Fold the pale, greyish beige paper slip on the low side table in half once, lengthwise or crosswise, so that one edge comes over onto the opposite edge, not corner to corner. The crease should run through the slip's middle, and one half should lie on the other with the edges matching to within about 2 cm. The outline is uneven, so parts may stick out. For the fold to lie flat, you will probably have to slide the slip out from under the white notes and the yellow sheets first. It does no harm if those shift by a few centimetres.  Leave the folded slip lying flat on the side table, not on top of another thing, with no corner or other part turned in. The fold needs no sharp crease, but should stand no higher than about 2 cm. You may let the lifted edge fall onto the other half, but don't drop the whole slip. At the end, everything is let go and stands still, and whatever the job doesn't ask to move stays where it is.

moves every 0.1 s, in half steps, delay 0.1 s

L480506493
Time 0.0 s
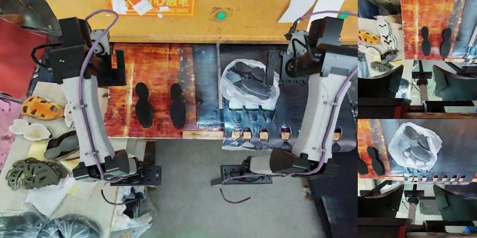C571 R582654341499588547600502499087 L444652339499587550600500502087

L461512488498502501500
L413530464494506500492
L377542443492512501492
L365556420492518501489
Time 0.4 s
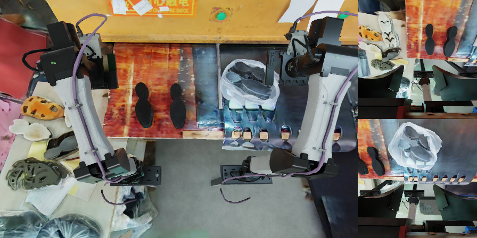C571 R582654341499588547600502499087 L430656334496589546600500507080

L379562410492528501494
L402568405494534500490
L415568404494536500494
L430576403494534500490
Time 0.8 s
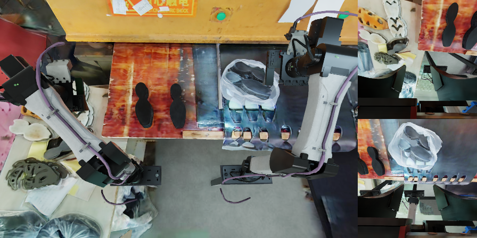C571 R582654341499588547600502499087 L409668317498592539600500505069

L438580404494534502494
L449590404494532502490
L454592406496530501494
L465598411495528504490
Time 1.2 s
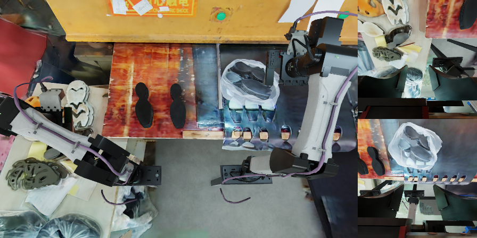C571 R582654341499588547600502499087 L400683298503595533600498497058

L468600414496528506494
L478608416493526505490
L477610414492526507493
L481620419488524507490
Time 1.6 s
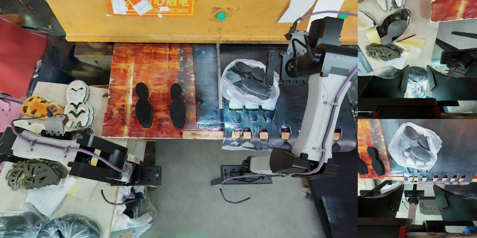C571 R582654341499588547600502499087 L397700284505595530599498489046

L484628422488522507494
L489634427485522506490
L488636432486520508493
L486620443488518507493
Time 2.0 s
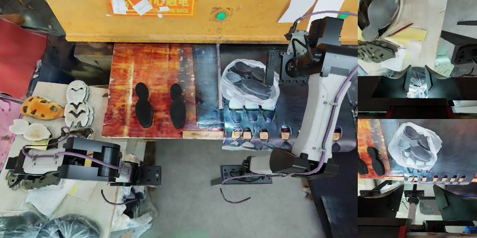C571 R582654341499588547600502499087 L397721273507597524598497482035

L486604454488516509500
L485572467491514510500
L490550476492510507500
L493526483495508504500
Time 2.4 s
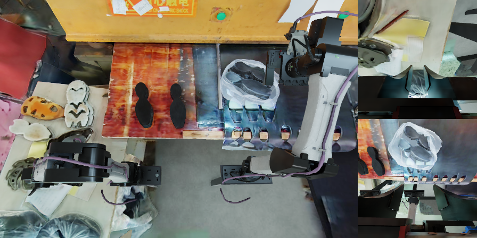C571 R582654341499588547600502499087 L396735268504598519597500476032

L502514488
L510510492
L519510493499502492500
L521508494498500490500
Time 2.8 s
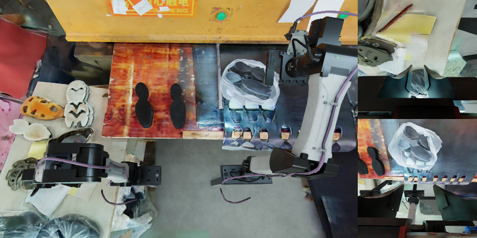C571 R582654341499588547600502499087 L393736267501598518597504475032

L523508493498500490500
L522508496498500490500
L520506496499500492500
L516502498502500493500
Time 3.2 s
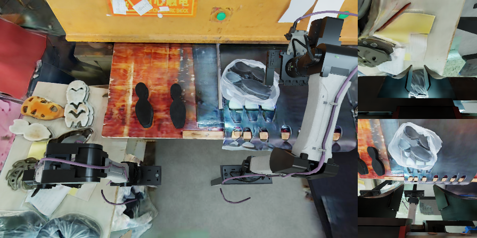C571 R582654341499588547600502499087 L394737266502598518597502474032

L513500499
L511500500
L508500503
L504500505
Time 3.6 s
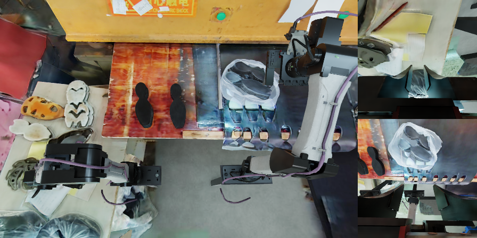C571 R582654341499588547600502499087 L396737266504598518597500475032

L501500504
hold
hold
hold
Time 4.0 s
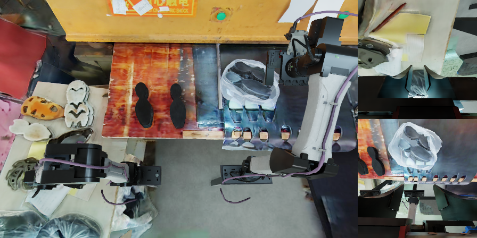C571 R582654341499588547600502499087 L396737266506598518597499475032

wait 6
L500514496494502502500
L504530488491506504500
L509560475483510507500
L506582461475512512500
L494588457472514515500
L479582457472514522500
